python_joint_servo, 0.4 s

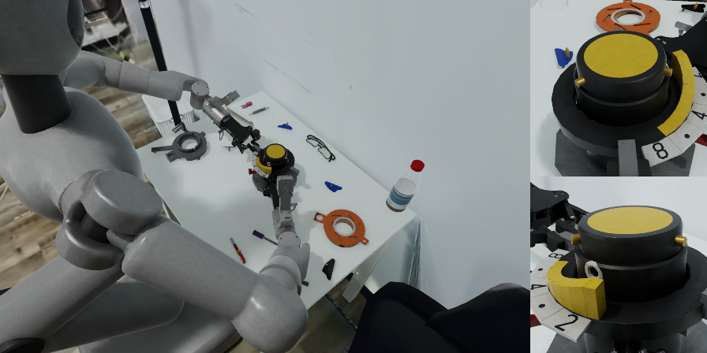R joints 44 46 -97 -71 65 -45 20, 453 -80 67, 53 85 -3, 85 -53 0, 1. L joints -49 43 79 -71 -52 -12 -42, 466 45 95, 21 -91 -35, -98 -22 0, 12. Camera 21 -565 878, 39 49 -78, 78 -63 0
right.servo_j([0.761, 0.794, -1.695, -1.244, 1.135, -0.793, 0.346])
right.gripper.move(0.001)
left.servo_j([-0.857, 0.754, 1.375, -1.247, -0.908, -0.201, -0.738])
left.gripper.move(0.012)

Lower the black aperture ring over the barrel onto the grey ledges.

right.servo_j([0.763, 0.792, -1.693, -1.245, 1.135, -0.795, 0.344])
right.gripper.move(0.002)
left.servo_j([-0.854, 0.750, 1.379, -1.240, -0.906, -0.205, -0.734])
left.gripper.move(0.000)
